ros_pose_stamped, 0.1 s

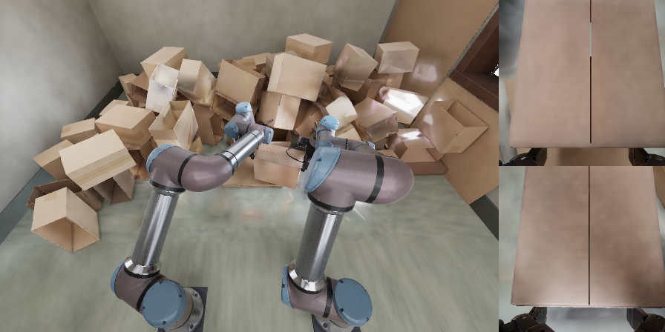R 651 -275 197, 7 19 -98, 94 -35 0, 87. L 748 -14 193, -7 -19 -98, -94 34 0, 88. Camera -100 6 1046, 66 2 -75, -1 -100 -3
right_pose: {position: {x: 0.6510, y: -0.2752, z: 0.1967}, orientation: {x: -0.816, y: -0.568, z: -0.084, w: 0.058}}
right_gripper: {position: 0.0873}
left_pose: {position: {x: 0.7478, y: -0.0141, z: 0.1932}, orientation: {x: 0.570, y: -0.815, z: 0.058, w: 0.084}}
left_gripper: {position: 0.0876}

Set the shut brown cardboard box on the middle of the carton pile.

right_pose: {position: {x: 0.6633, y: -0.2513, z: 0.1954}, orientation: {x: -0.816, y: -0.569, z: -0.085, w: 0.060}}
right_gripper: {position: 0.0872}
left_pose: {position: {x: 0.7589, y: 0.0066, z: 0.1934}, orientation: {x: 0.569, y: -0.816, z: 0.060, w: 0.086}}
